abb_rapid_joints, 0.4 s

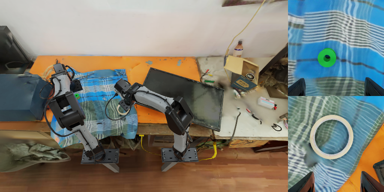R joints 49 105 84 -52 2 3, 276 77 116, 23 20 -95, 71 -70 2, 52. L joints 27 107 85 -49 2 3, 385 421 116, 32 13 -94, 40 -92 1, 66. Camera -172 2 940, 53 -3 -85, -2 -100 2
T_ROB_R: MoveAbsJ [49.0,105.1,84.4,-51.6,2.0,3.1], vmax, fine, tool0;
T_ROB_R: g_MoveTo 52.5;
T_ROB_L: MoveAbsJ [27.0,106.6,85.4,-48.5,1.7,3.0], vmax, fine, tool0;
T_ROB_L: g_MoveTo 66.3;

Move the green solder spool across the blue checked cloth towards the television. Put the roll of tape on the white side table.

T_ROB_R: MoveAbsJ [51.5,111.4,90.0,-51.1,0.7,1.1], vmax, fine, tool0;
T_ROB_R: g_MoveTo 46.0;
T_ROB_L: MoveAbsJ [28.0,110.9,88.0,-45.8,0.6,0.9], vmax, fine, tool0;
T_ROB_L: g_MoveTo 65.3;
